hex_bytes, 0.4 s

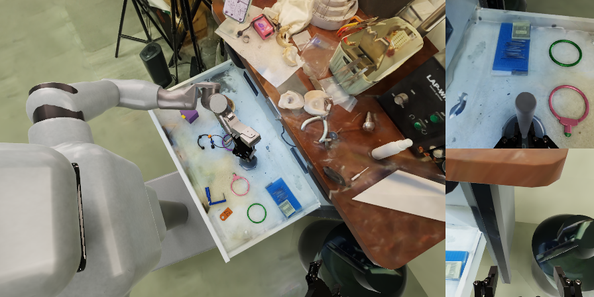R 300 724 -188, 66 59 47, 58 1 -82, 70. L 103 839 178, 48 65 -59, -78 -1 -63, 6. Camera 924, 0 97 25, 100 0 0

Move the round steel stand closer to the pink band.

8008008008008008000007A18BD799800800800FFF
